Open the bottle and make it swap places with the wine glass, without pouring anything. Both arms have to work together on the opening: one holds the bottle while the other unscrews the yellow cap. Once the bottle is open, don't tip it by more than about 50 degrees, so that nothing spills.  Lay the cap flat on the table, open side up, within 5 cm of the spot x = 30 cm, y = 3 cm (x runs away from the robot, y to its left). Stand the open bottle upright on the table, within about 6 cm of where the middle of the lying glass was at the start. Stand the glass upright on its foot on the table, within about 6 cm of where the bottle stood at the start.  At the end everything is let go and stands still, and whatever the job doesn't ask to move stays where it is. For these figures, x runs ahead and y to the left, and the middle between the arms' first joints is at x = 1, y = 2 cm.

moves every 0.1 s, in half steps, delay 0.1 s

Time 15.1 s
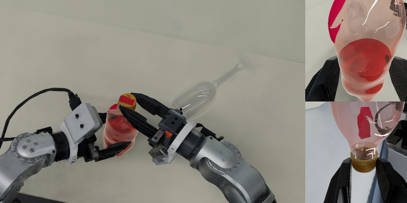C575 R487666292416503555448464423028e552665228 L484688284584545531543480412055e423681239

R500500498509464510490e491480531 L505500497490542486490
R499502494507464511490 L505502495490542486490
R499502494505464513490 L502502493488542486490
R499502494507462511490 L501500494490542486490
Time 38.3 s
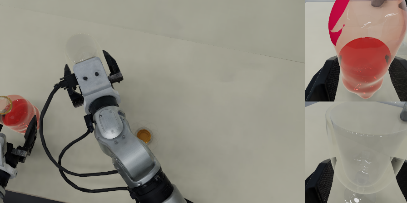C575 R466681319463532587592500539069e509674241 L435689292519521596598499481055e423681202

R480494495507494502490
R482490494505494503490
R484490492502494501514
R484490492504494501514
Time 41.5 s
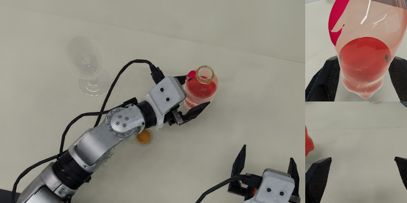C575 R552682274527532591596500472081e530686193 L522690306584527546549496413055e449680251

R510498491 L522500515
R493498496 L508488506
R493498496 L509480504
R491498496 L509478504506502499490
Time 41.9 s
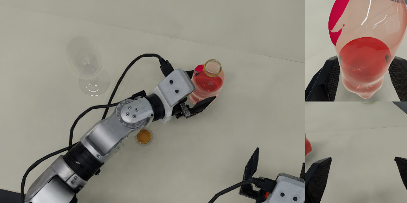C575 R556682272529531590595501469081e532685191 L524694308584529545549495413055e453678254

R491500498 L511478503506502499490
R489500498 L511478503506502499490
R489500498 L511478503506502499490
R489500497 L511478502505504497490
R489500498 L511478502505504497490
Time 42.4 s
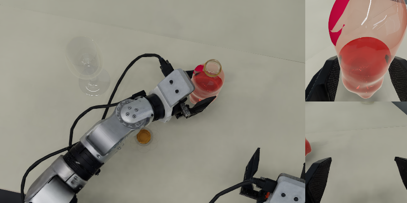C575 R556681272530531590595501469081e532685191 L524693309584529546549496413055e453678254

R489500498 L509482502
R489500498 L507486502
R489500498 L507486502
R489500498 L507486502
R489500498 L507486502
R489500498 L507486502
R491500498 L505486503
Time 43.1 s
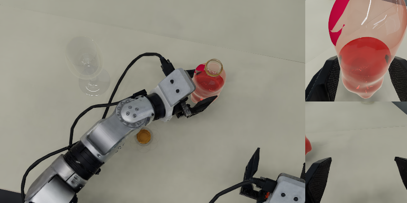C575 R556682272529532590595501469081e532685191 L525693309585528545548496412055e453677254

R493498498 L507486502
R496498499 L507486502
R496498499 L507486502
L507486502
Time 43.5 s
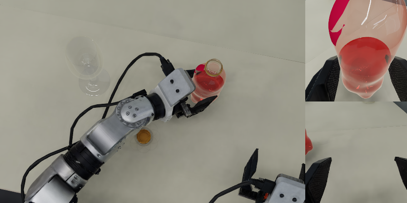C575 R555682272529531591595501470081e532685191 L525693309585528545548496412055e453677254

L507486502
L507486502
L507486502
L504490501
L502494501
L502496500
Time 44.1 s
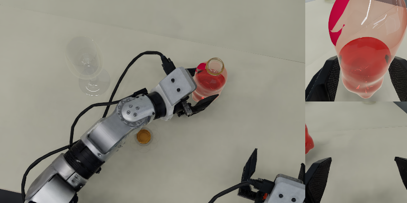C575 R555681272528531591595501470081e532685191 L525691309585527545547497412055e454677255

hold
L509510504
L516524506
L516534508
L513536509
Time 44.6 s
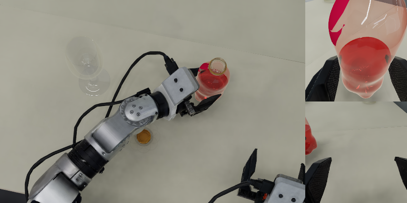C575 R555681272528531591595501470081e532685190 L527693310585527545547496412055e456676255

L508530506
L505524503
L502514500
L502504500
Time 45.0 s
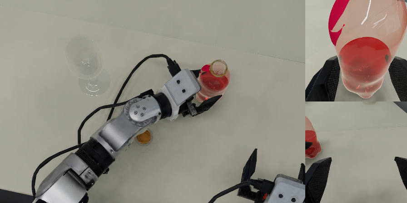C575 R555681272528531591595501470081e532685190 L528698311585527545548496412055e459675255

L501502498500500502528
L501502498500500502528
L501502498500500502525
L500508498499500502506
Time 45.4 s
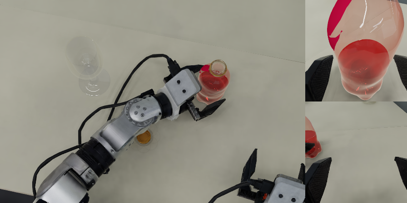C575 R555681272528531591595501470081e532685190 L528698311585525545548497412079e459675255

L499508496
L499508496
L499508496
L487510491
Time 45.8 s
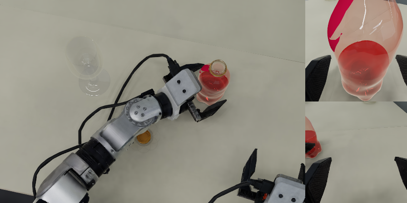C575 R555681272528531591595501470081e532685190 L528697311586525545547497412081e458675255

L473512484
L461508477
L458504471
L455492468
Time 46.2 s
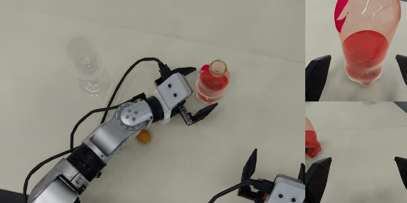C575 R555681272528531591595501470081e532685190 L523699309585526546548498412081e453679252

L456484465
L455478466
L455478466
L470488477
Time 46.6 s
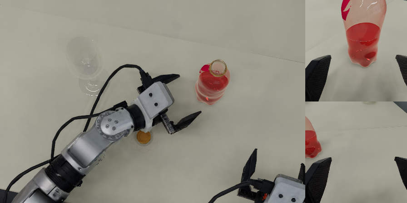C575 R555681272528531591595501470081e532685190 L514696304585526546548499412081e445682248

L487494489
L499504496
L497508497
L497508497
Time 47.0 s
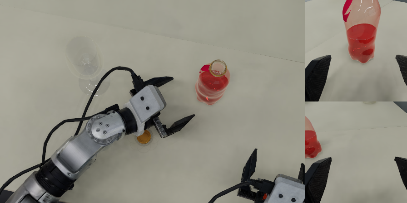C575 R555681272528531591595501470081e532685190 L512694302585526546547499412081e441683247

L497508497
L497508497
L497508497
L498508499
L498506499
L498504500
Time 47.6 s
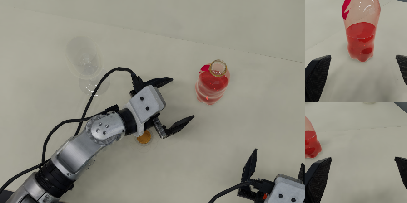C575 R555681272528531591595501470081e532685190 L512695302585526545548498412081e441683247

L498504500
hold
hold
hold
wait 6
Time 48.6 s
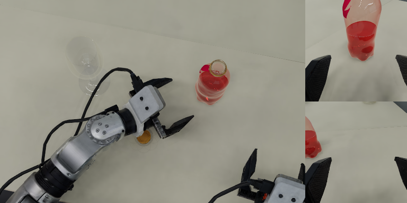C575 R555681272528531591595501470081e532685190 L512695302585527545548497412081e441683247

hold
hold
hold
hold
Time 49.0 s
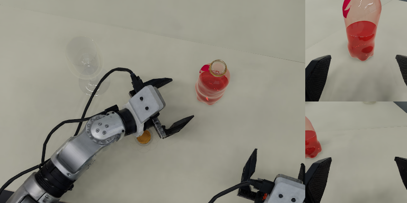C575 R555681272528531591595501470081e532685190 L512695302585527545548497412081e441683247

done
